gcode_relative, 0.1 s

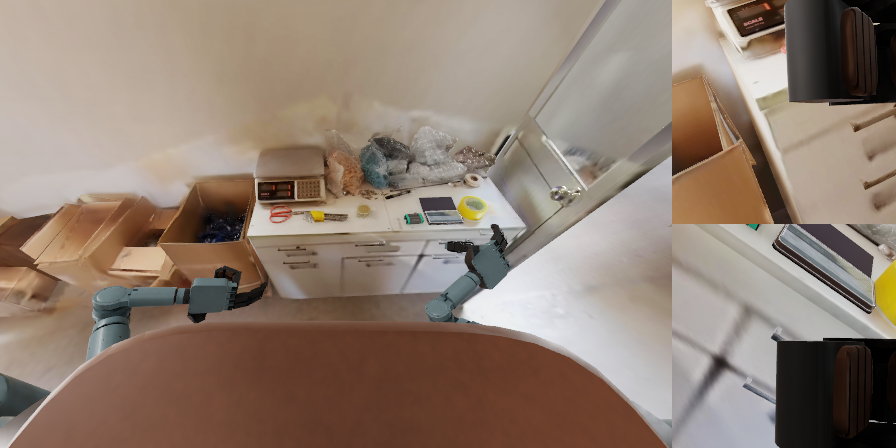R 476 -440 124, 66 24 -71, -26 96 9, 145, tips -79 -43 124, -125 -204 91, -101 -217 86, -14 -82 62, 5 -92 53. L 371 363 44, 84 33 -43, 32 -94 -10, 147, tips -81 47 121, -118 210 87, -92 223 82, -12 82 61, 8 92 53. Base. Camera 59 2 741, 64 0 -77, 0 -100 0

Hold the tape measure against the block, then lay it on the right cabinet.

T1 G91 G1 X1.2 Y4.0 Z-0.4 A0.2 B0.1 C0.7 S144.7
T2 G91 G1 X-0.1 Y0.0 Z-0.1 A0.0 B0.0 C0.0 S145.8
